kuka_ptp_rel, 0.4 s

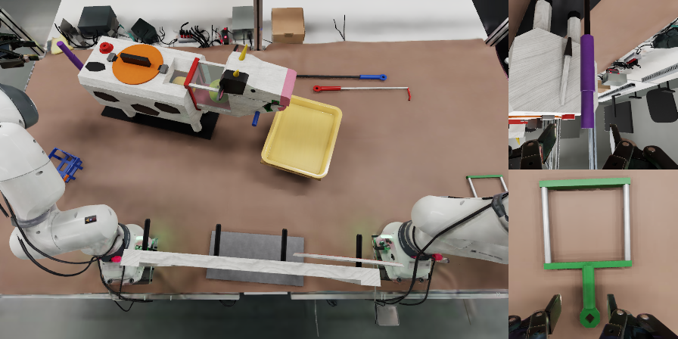R joints -26 -1 -53 -153 5 152 -83, 92 -947 96, 4 -1 -100, 2 -100 1, 51. L joints 14 41 47 -73 -81 65 -57, 624 794 368, 38 -82 -42, 91 42 1, 59. Camera -85 10 1040, 35 2 -94, 0 -100 -2

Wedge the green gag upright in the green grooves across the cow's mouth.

R: PTP_REL {A1 0.62, A2 0.13, A3 -0.56, A4 0.13, A5 0.16, A6 -0.20, A7 0.16}
R: GRIP(50.3)
L: GRIP(58.6)
